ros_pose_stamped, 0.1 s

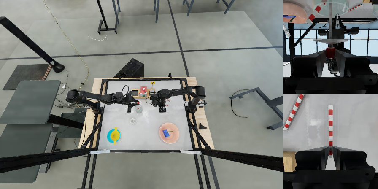R 30 -164 70, -4 -5 -100, -100 -6 4, 7. L 6 51 208, -3 -94 -33, 100 -3 -1, 18. Camera -295 0 1026, 42 2 -91, 0 -100 -3
right_pose: {position: {x: 0.0300, y: -0.1640, z: 0.0696}, orientation: {x: 0.729, y: -0.683, z: 0.003, w: 0.031}}
right_gripper: {position: 0.0068}
left_pose: {position: {x: 0.0055, y: 0.0512, z: 0.2077}, orientation: {x: 0.586, y: 0.569, z: -0.417, w: 0.400}}
left_gripper: {position: 0.0184}

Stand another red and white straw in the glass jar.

right_pose: {position: {x: 0.0264, y: -0.1505, z: 0.0696}, orientation: {x: 0.738, y: -0.673, z: -0.035, w: 0.014}}
right_gripper: {position: 0.0000}
left_gripper: {position: 0.0000}
